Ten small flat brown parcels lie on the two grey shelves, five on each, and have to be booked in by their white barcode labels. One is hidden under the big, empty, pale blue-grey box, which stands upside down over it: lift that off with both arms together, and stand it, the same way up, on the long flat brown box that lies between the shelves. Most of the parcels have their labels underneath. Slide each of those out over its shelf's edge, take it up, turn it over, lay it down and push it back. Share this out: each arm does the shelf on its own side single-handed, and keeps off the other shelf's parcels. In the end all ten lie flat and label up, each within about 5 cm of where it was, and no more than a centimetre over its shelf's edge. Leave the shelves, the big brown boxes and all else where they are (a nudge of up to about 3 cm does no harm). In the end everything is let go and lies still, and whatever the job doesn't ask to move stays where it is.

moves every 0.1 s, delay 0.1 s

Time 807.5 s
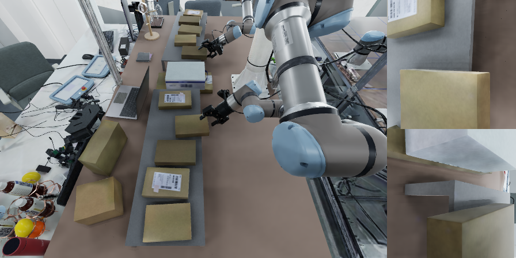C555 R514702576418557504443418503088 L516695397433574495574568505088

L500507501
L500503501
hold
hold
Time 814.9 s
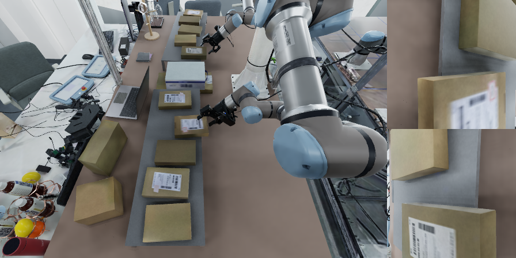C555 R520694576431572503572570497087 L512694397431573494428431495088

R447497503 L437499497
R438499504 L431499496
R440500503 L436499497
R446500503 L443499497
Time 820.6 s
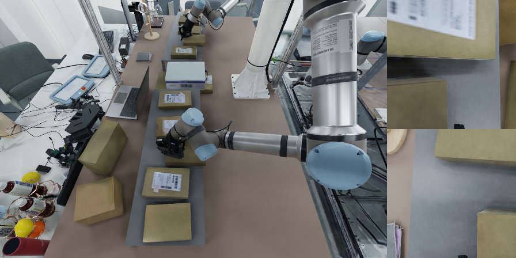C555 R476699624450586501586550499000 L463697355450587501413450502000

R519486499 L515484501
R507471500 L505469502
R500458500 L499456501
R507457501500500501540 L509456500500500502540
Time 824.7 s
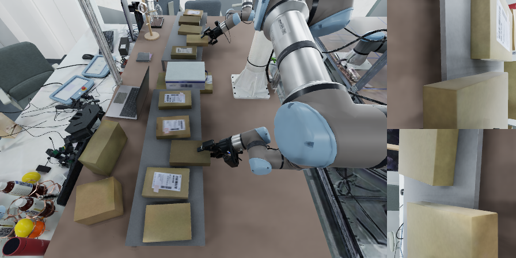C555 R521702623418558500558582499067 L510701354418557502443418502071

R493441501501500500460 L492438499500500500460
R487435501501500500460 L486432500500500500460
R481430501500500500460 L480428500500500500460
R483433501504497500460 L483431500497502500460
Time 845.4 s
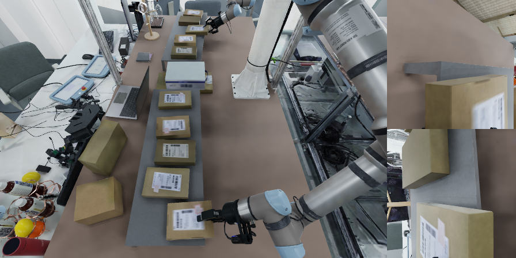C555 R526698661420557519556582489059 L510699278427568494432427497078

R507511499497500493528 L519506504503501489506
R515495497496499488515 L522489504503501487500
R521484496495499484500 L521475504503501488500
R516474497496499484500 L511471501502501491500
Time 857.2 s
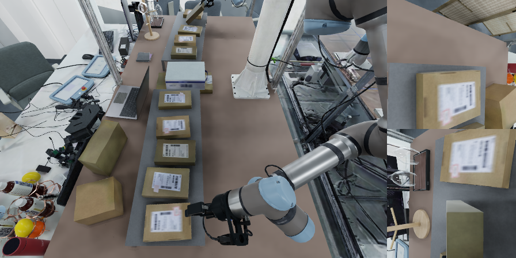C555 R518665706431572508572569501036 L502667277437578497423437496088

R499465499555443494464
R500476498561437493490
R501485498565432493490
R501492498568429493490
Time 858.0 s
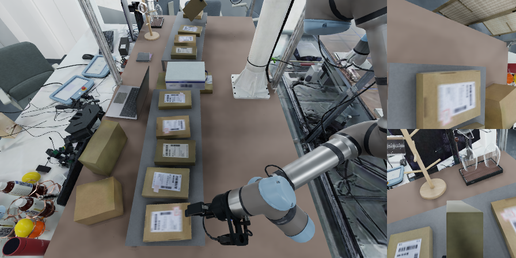C555 R517655705431572507526515595036 L502667277437578497423437496088

R501501497579418492490
R501503497580417491490
R501511498581416491490
R501519498582415491490
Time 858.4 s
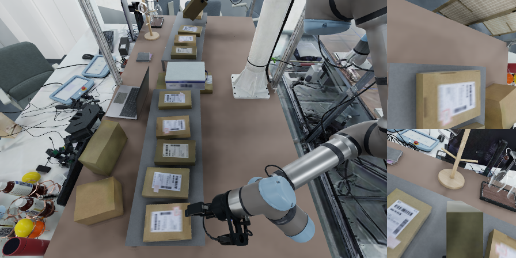C555 R517655704431572507476467591036 L502667277437578497423437496088

R501522499573424492490
R501524500564434493490
R501520500549449495490
R501515500534464496490
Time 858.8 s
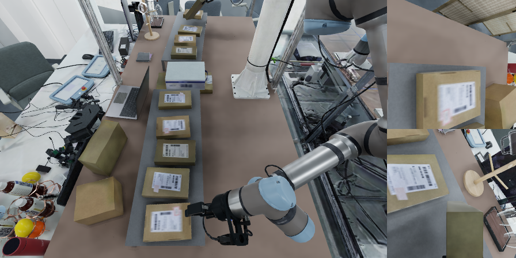C555 R517658704431572507436434541036 L502667277437578497423437496088

R502509500520479498490
R502505500510490499490
R501502500505495499490
R501501501
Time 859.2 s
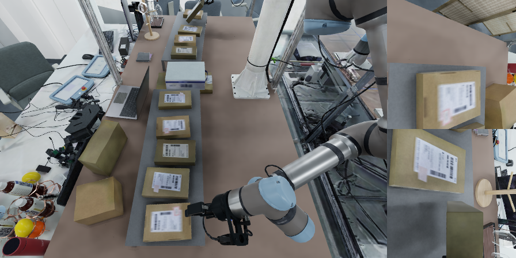C555 R517661703431572507429430510036 L502667277437578497423437496088

hold
hold
hold
hold
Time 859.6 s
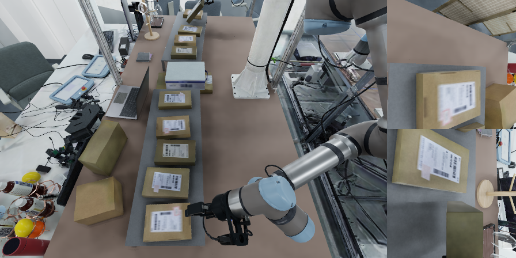C555 R518661704431572507428431506036 L502667277437578497423437496088

hold
hold
hold
hold
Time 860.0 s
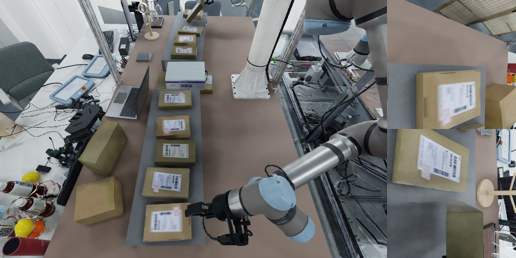C555 R518661704431572507428431507036 L502667277437578497423437496088

R500507499
R499513499
R500523499500500500514
R501530499500500500508
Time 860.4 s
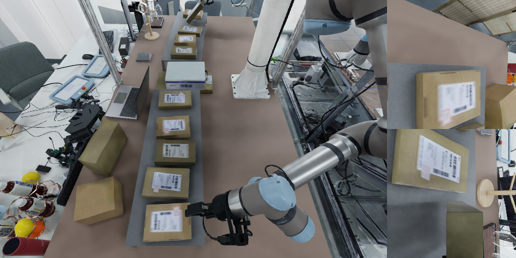C555 R518662704431572507428431508036 L502667277437578497423437496088

R508537498500500500510
R516541498500500500510
R524547498500500500514
R529551498500500500508
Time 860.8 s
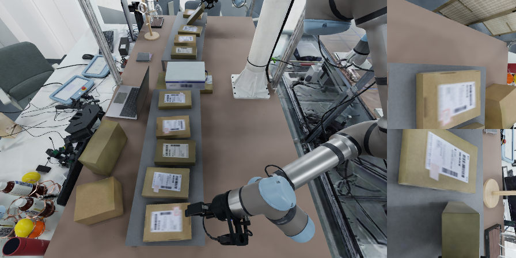C555 R519670703431572507428431508045 L502667277437578497423437496088

R527554498500499500517
R523556499500499500516
R516556499500499501521
R511557499500499501520
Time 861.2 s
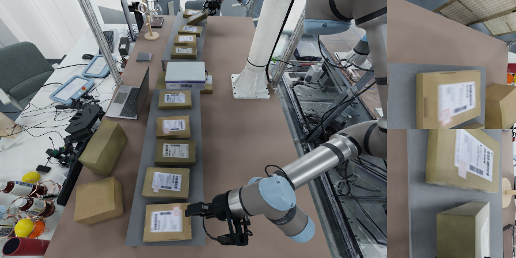C555 R525684702431572508428431509057 L502667277437578497423437496088

R506555500500499501527
R503553500501499500525
R505541499500499498517
R508529499500499495515
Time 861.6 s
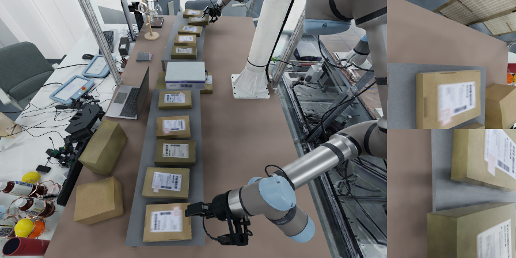C555 R527697702431572507428431509079 L502667277437578497423437496088

R516513497499499491500
R524500495499500487500
R521485490499500488500
R516472486499500490500
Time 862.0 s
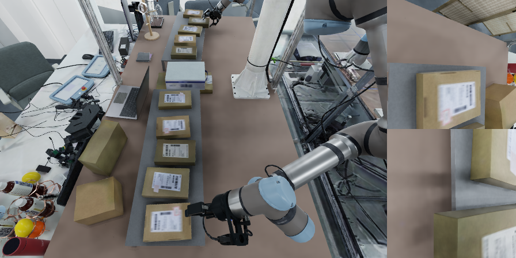C555 R530702701436576506424435509087 L502667277437578497423437496088

R504472487500500493500
R493476490500499496500
R480483496
R471490501
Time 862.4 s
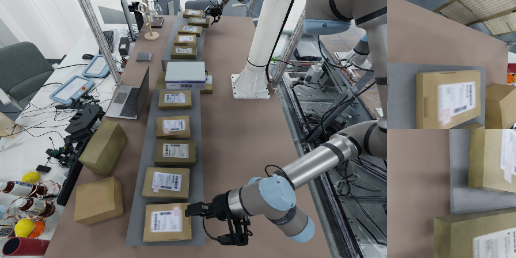C555 R532696699441581506420441509087 L502667277437578497423437496088

R458494506
R448497512
R440498516
R434498519
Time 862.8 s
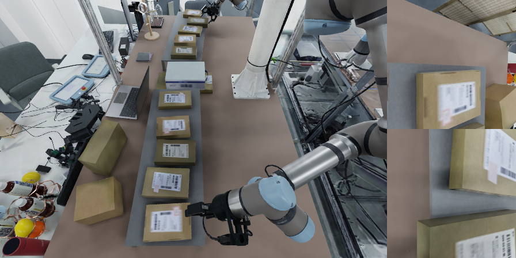C555 R523694700442581506420441509087 L502667277437578497422437496088

R440498517
R448498516
R464498511
R477499508
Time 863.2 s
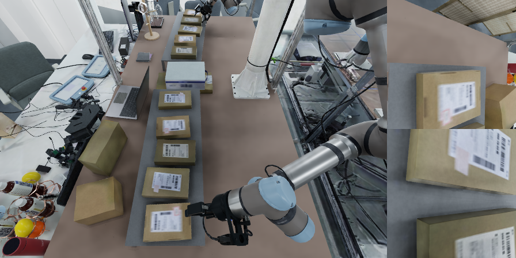C555 R509694704441581506420441509087 L502667277437578497422437496088

R488499505
R494500503
R498500502
hold
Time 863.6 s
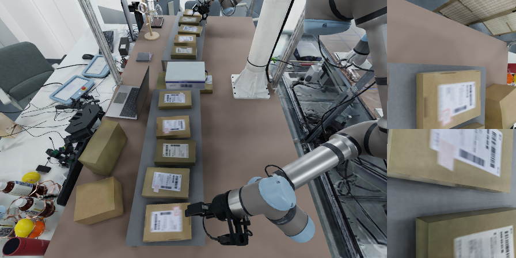C555 R505694705441581506420441509087 L502667277437578497422437496088

hold
hold
hold
hold
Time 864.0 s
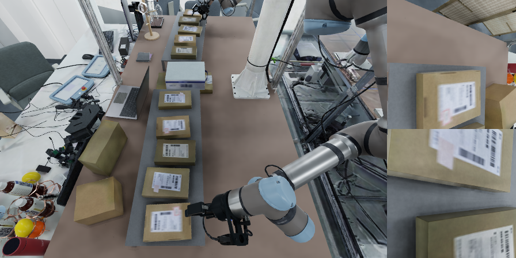C555 R505694705441581506420441509087 L502667277437578497422437496088

hold
R502492499
R504484499
R511462498
R516442498
R528430498
R538423497
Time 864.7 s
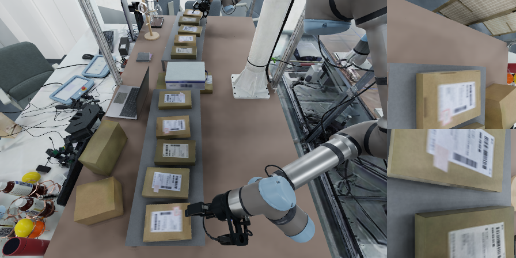C555 R507687705442581506420441508087 L502667277437578497422437496088

R538433497
R535446497
R525464497
R515478498
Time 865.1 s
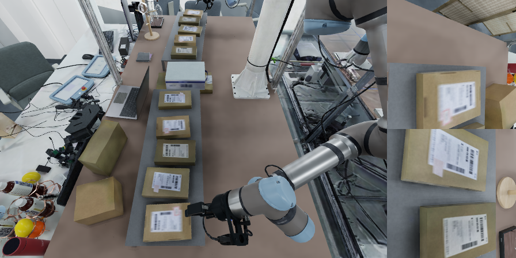C555 R515670705442581506420441509087 L502667277437578497422437496088

R508488498
R504494499
R502497499
R501498499
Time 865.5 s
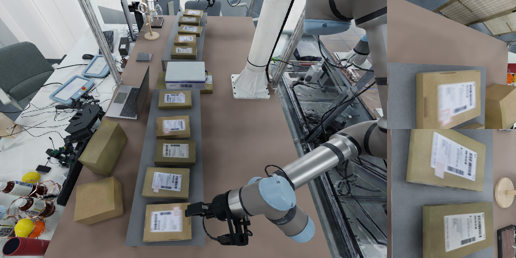C555 R518667705442581506420441509087 L502667277437578497422437496088

hold
hold
hold
hold
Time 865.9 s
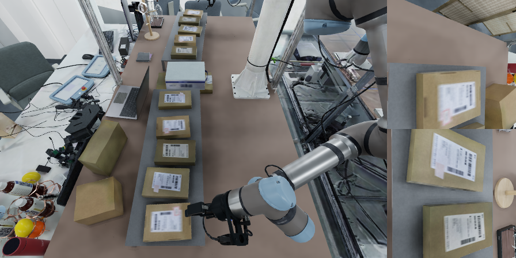C555 R518666704441581506420441509087 L502667277437578497422437496088

hold
hold
hold
hold
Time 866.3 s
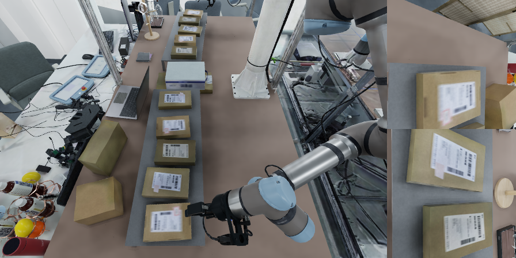C555 R518666704441581506420441509087 L502667277437578497422437496088

hold
hold
hold
hold
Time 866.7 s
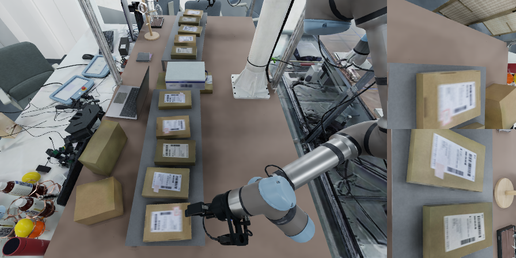C555 R518666704441581506420441509087 L502667277437578497422437496088

hold
hold
hold
hold
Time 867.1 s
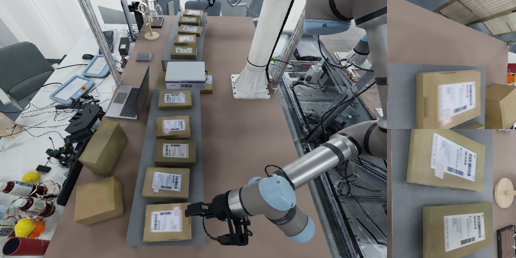C555 R518666704441581506420441509087 L502667277437578497422437496088

done
